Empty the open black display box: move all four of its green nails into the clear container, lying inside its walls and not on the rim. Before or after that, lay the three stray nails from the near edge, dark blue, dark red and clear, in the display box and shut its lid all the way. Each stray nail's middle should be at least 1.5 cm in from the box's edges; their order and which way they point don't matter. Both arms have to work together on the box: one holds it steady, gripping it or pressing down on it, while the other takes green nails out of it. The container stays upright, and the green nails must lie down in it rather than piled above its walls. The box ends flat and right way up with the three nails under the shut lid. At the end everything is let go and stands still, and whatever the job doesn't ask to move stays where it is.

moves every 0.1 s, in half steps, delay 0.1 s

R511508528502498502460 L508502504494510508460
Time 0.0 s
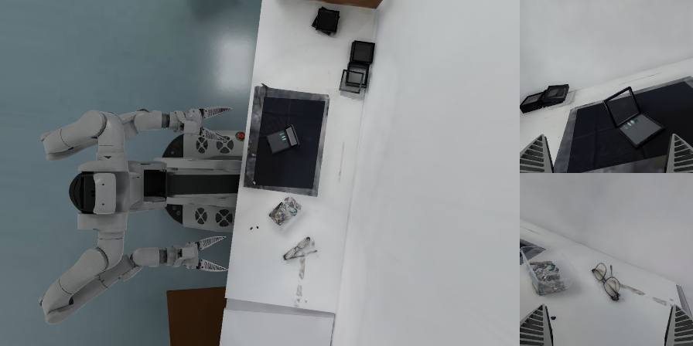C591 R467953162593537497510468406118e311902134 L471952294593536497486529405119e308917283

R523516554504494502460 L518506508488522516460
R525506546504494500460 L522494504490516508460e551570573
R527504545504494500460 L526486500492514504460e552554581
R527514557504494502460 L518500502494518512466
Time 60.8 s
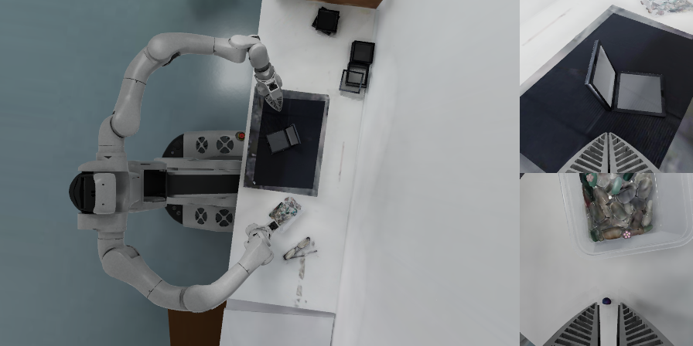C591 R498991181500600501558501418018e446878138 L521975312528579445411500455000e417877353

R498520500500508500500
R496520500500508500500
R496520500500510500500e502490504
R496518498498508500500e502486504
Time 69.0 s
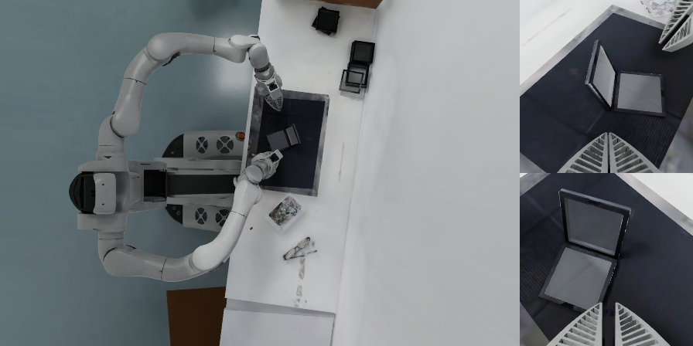C591 R518982264533590527563500422009e455883171 L521975312528579445411500455000e417877353

R509504556506496494500e495530532
R513508566506496492500e493538542
R507516568506496494500
R503512550506498496500
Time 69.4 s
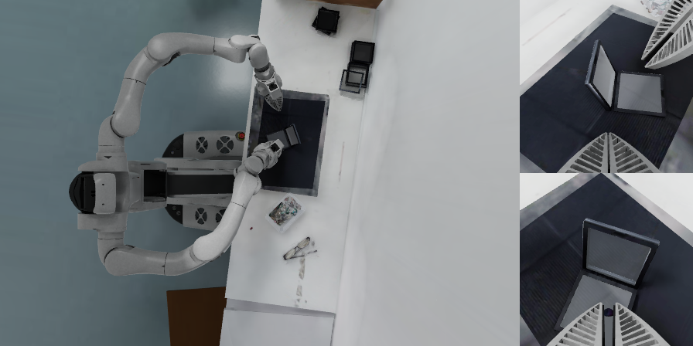C591 R522983276537587531565499424009e454888179 L521975312528579445411500455000e417877353

R505518532
R504530520
R500534512
R500528510500498498500
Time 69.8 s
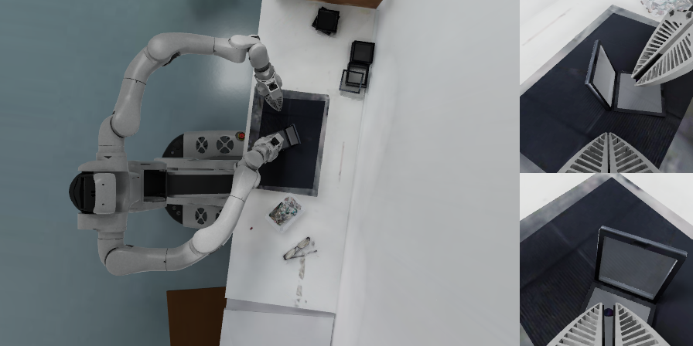C591 R522987282538586533565500424009e453892184 L521975312528579445411500455000e417877353

R500522508
R500518506
R500514504
R502512504
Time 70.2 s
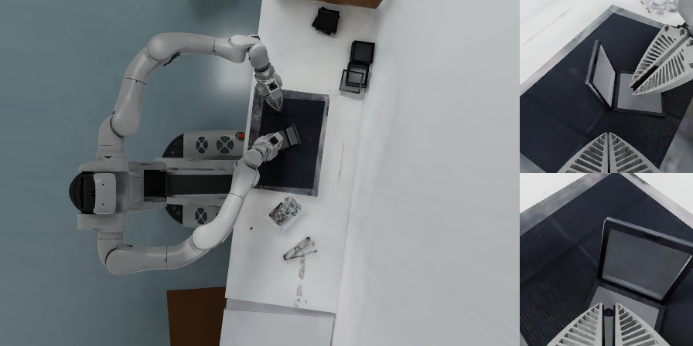C591 R522991283539586533566500425009e452895186 L521975312528579445411500455000e417877353

R502510504
R502510504e494516502
R502510504e496516500
R496510502
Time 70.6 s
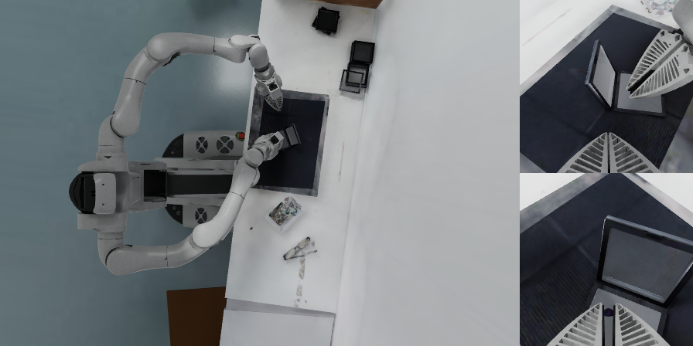C591 R523993284539586534566499425009e451897187 L521975312528579445411500455000e417877353

R498506500
hold
hold
hold
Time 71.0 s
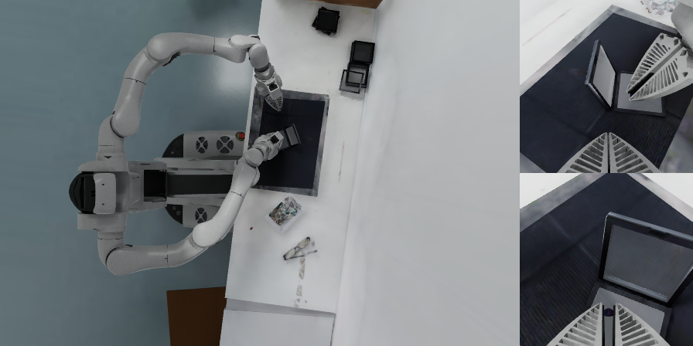C591 R523994284539586534566500425009e450898188 L521975312528579445411500455000e417877353

hold
R498500498500500500512
R498500500502500500512
R502498498502500500509
R504494498
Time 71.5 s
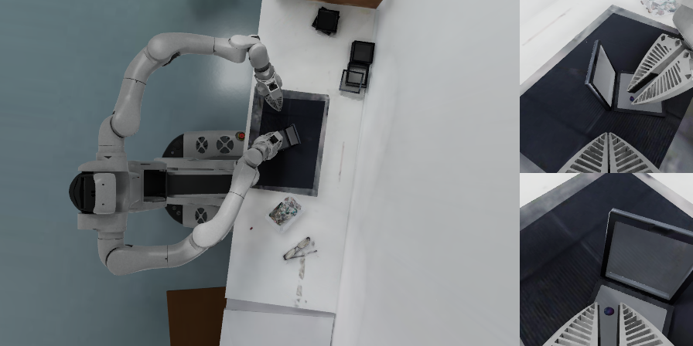C591 R522995284539586534566500425018e451898187 L521975312528579445411500455000e417877353

R500464500
R500436498
R487422468494502506500
R473426439488504512500
